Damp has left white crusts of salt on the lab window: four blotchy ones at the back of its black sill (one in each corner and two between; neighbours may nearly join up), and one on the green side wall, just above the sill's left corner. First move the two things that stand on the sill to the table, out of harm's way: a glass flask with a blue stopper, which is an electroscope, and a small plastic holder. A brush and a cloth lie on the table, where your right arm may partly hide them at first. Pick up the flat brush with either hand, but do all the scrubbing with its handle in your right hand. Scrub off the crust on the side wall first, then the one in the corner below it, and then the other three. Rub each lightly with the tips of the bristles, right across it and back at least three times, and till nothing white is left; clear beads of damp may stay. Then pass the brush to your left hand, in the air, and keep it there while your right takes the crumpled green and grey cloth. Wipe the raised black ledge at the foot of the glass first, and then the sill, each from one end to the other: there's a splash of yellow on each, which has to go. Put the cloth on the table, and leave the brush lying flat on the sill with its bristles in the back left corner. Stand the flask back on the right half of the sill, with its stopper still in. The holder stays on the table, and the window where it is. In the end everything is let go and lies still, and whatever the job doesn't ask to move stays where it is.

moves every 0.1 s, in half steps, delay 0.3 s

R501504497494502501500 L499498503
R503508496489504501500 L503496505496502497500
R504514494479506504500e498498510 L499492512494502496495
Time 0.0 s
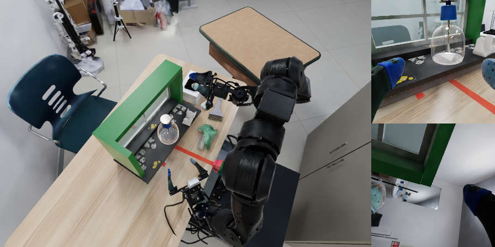C560 R505660392408500540486407468092e606646366 L497696317455482588589506546092e540658256

R504520491470510503500e498498510 L498488514493504495495
R505524484462512505500 L498488519490504494494
R505526482454514507500 L496484524487504493500
R505534479448516508500 L496480529487506491495
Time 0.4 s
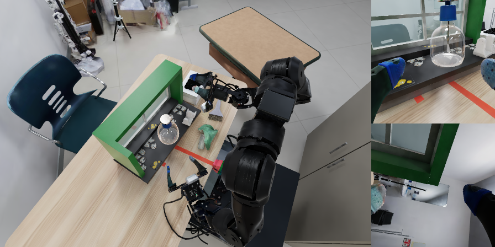C560 R506663392410504544486403479092e606646365 L496695320456485589589506545090e541657256

R508534480446518509500 L496478529485506492500
R510536479445518507500 L496478529485506492495
R510536479445518507500 L496476529487506491500
R509538478445518507500 L495476529487506491495
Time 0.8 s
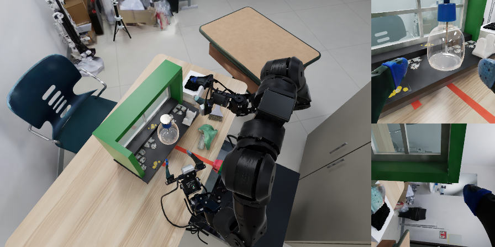C560 R506669388415515550491401513092e605649360 L494692326458496590590505543084e542656253

R509536478445518507500 L494476532486506494500
R512536479445518507500 L495476534486506494495
R513536480447518506500 L493474535487506493500
R511536481447520506500 L490472534488506495500
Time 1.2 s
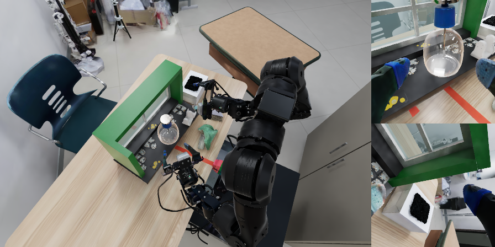C560 R508677382421533551502417556092e604651351 L492688333461512591592504539078e542655252

R511536481447520506500 L490472534488506495500
R511536481446518509500 L493474530493506495500
R511536481448518508500 L494476528496504496500
R511536481449518505500e501500497 L496484520
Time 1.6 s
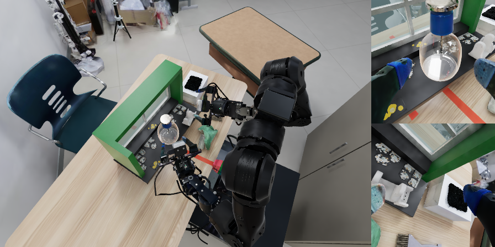C560 R509684378425546547514442580092e603652346 L490685338465524591593503535075e540656253

R511536481449516505500e502500504 L499484516499502498500
R510530488460512504500 L503492510
R509524491469512504500 L505494506
R505518493479508502500 L506498504
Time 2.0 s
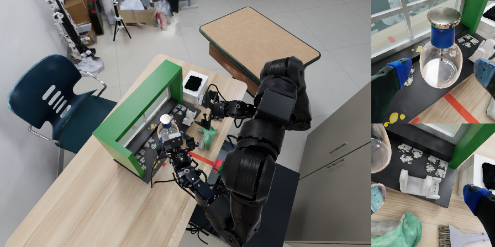C560 R511691372427559534529483594092e603652342 L488682342467530589594502534075e538658256

R506514495485506501500e504500513 L506498504
R504506498493504499500e506498517 L506498504
L506498504
L505498502
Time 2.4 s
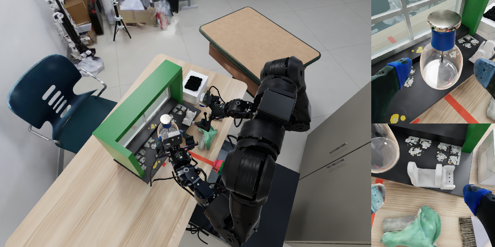C560 R512694371428563528535499594092e602652341 L488681342467529590594502534075e538658256

L504500500
hold
hold
hold
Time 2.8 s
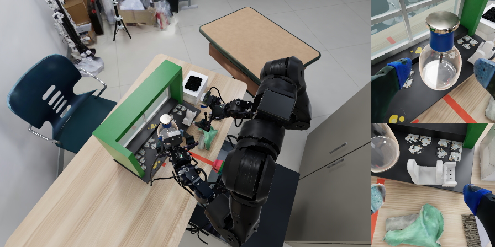C560 R512695371428564528536501593092e603652343 L488681343467529590594502534075e538658256

hold
R491508504 L497504513
R483516506 L493506526
R468528512 L484510544
R462534512498502501500 L479514553
R472522507 L482506540
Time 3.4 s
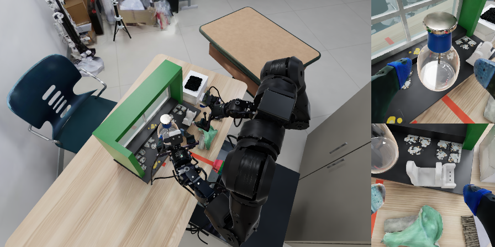C560 R511696372428564528536500593092e601653344 L489681345468529590594501533075e537659258

R479518504e481512521 L484504535
R478520504e480512523 L485508532
R485514505 L489506523
R490510503 L490500516
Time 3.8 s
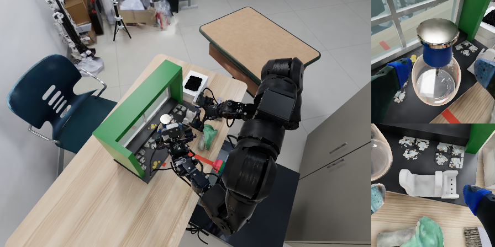C560 R505701374429564528537500593092e596657346 L487683352469529590595501533075e534661264

R492508502 L490502512
R494506501500502500460 L493502508501498502460
R497502499500502500460 L495502503501498502460
R499500498500500500464e502500508 L497502499500498500460
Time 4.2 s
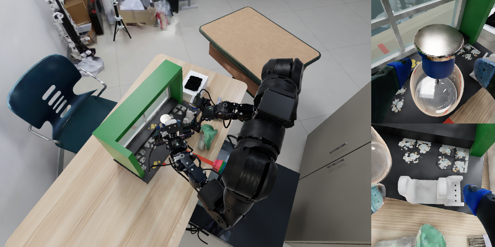C560 R502703375429564528537500593092e593658348 L485684357469529591595501533075e532662268

R499500498498500501483e502500508 L498504501498500501479
R497500499500500500486 L498502501498500501481
R499500498500500500486 L500502500500500500481
R500500500500500500486 L500502500500500500481
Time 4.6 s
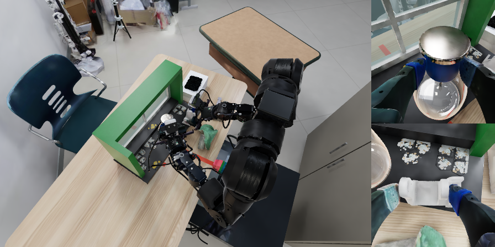C560 R502704375429564529537500593055e593658349 L485684357467528590594501534040e532663269

R500490500 L500492500
R500478500 L500480500
R498470501 L499472498
R498470501 L498464501
R503482501 L496472500
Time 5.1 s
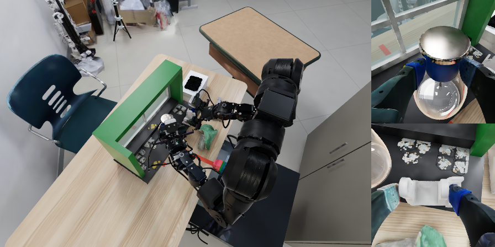C560 R502703375429565528537500593055e593658349 L485684357468529590594502533040e532663269

R503494501 L496484497
L496490497
L496490497
L496490497
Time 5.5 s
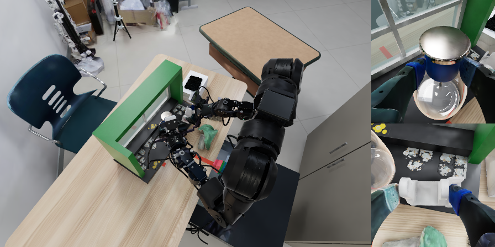C560 R501698374428564528537501593055e593658349 L485681357468530590594502533040e532663269

L496490497
L497494499
L500496500
hold
hold
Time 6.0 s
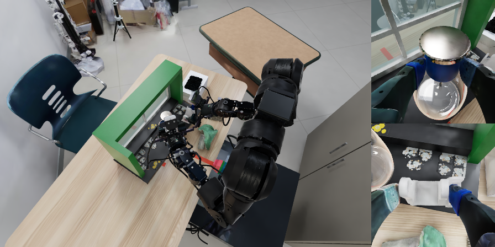C560 R501698375429564528537501593055e593658349 L485679357468529590594502533040e532663269

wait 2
R508498507 L500500487500496500490
R516498514500502500490 L498500474500492500490
R532498529501504502490 L497502445497486499490
R544498539498504501490 L500502424497480499490
R560496553500506500490 L501506399497474499490
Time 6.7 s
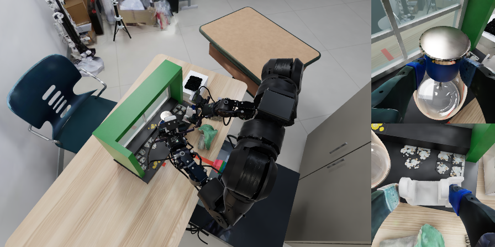C560 R503699376429565529538500593055e594657350 L485679356467528590594501534040e534662267

R566492561501508502490 L505510384496472497490
R572496565500508500490 L504514373496470497490
R570498566500508500490 L504514373496468496490
R566502570500508500490 L495516373495468494490
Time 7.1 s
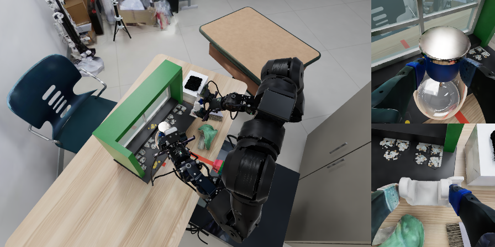C560 R513699385430565531541500591055e601653352 L483677341453526584587502549040e541658258

R563508574499508498490 L486512377496468496490
R559510582500510500490 L470514376495466498490
R556512586500510500490 L462512378496466497490
R556514586500510500490 L453518378496464497490
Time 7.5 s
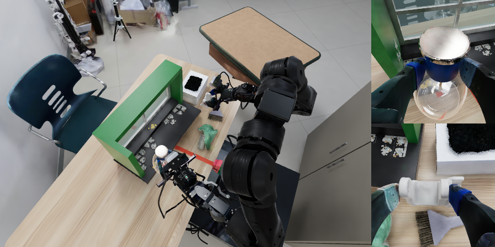C560 R526698398432564535546500589055e608647355 L481677317435527571574501567040e552649247

R554514587500510500490 L448520381495464498490
R550518582500510500490 L445522384496462497490
R544518581501510502490 L443522385497462499490
R541526569500508500490 L444526392497462499490
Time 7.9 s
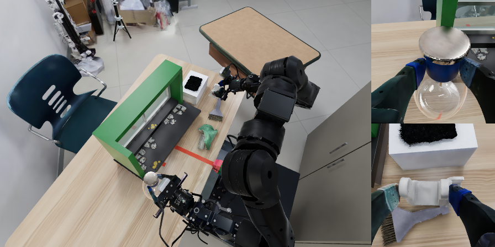C560 R539702417435565539551500586055e609645361 L471679291418528551553500585040e556644244

R537530562500508500490 L443526394498462501490
R526534547501506502490 L446526404499466503490
R520540535 L448528408498466501490
R512538519 L453530423498474501490
